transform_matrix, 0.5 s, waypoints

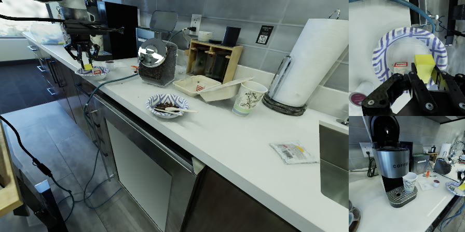R 443 73 65, 1 8 -100, -99 11 0, 31. Camera 207 -673 282, 64 52 -56, 67 -73 10
matrix: -0.109 -0.994 0.014 0.443 -0.991 0.109 0.080 0.073 -0.081 -0.005 -0.997 0.065; gripper: 0.031

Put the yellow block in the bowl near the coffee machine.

matrix: -0.108 -0.994 0.012 0.445 -0.991 0.108 0.075 0.071 -0.075 -0.004 -0.997 0.065; gripper: 0.000
